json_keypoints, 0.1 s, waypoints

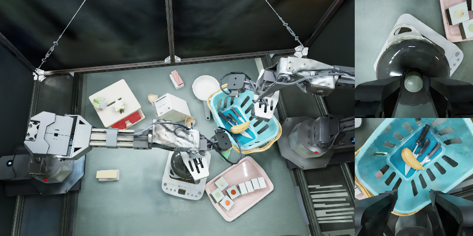R 80 -251 203, 1 0 -100, 94 -35 1, 44. L -50 -17 138, 0 -1 -100, -97 -23 0, 25. Camera -202 22 878, 38 -2 -93, -9 -100 -2
{"right": {"points": [78.4, -251.7, 323.3, 49.7, -239.9, 203.0, 110.1, -262.5, 203.6]}, "left": {"points": [-50.2, -16.2, 258.0, -72.2, -22.0, 138.0, -28.7, -11.9, 137.9]}}

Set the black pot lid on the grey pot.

{"right": {"points": [78.6, -253.1, 322.8, 49.6, -240.7, 202.5, 110.4, -263.2, 203.0]}, "left": {"points": [-45.3, -16.4, 254.3, -61.7, -20.7, 134.5, -30.5, -13.6, 134.2]}}
